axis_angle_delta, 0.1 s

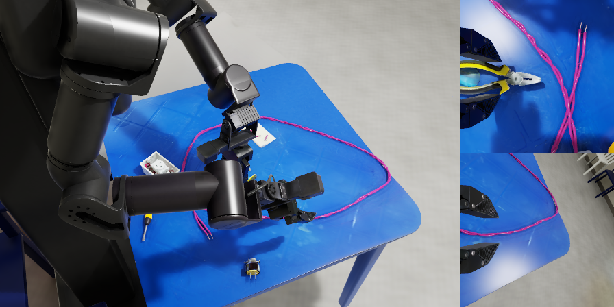R 375 -293 143, 69 10 -72, -20 -93 -32, 39. L 250 -79 27, -12 -8 -99, -29 96 -4, 51. Camera -17 -745 1040, 23 59 -77, 93 -36 0

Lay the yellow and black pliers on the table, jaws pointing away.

right position: -2.9 1.3 -0.6; rotation: 0.56 0.55 -0.62 6.3; gripper: 3.8
left position: -0.1 2.3 1.9; rotation: -0.07 -0.03 1.00 8.6; gripper: 0.9
